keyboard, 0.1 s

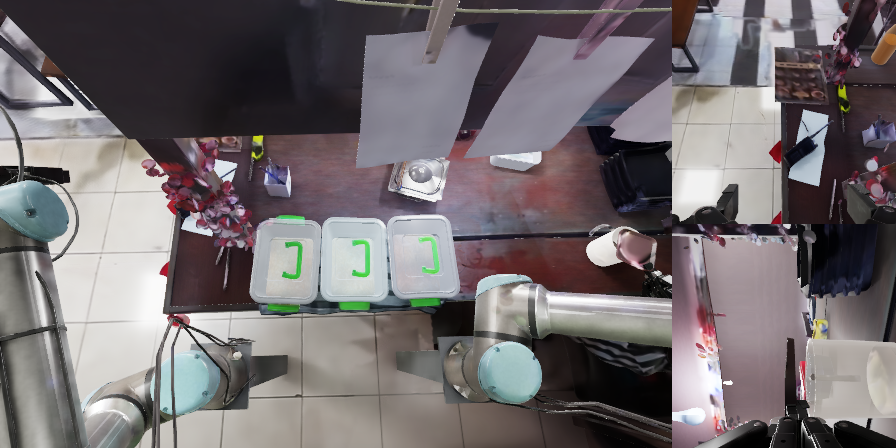R 866 953 222, -35 -2 94, 0 100 2, 3. L -545 571 305, 0 89 46, 100 -1 3, 87. Camera 1094, 0 94 35, 100 0 0

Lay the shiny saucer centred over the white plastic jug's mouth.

R> d1 x3
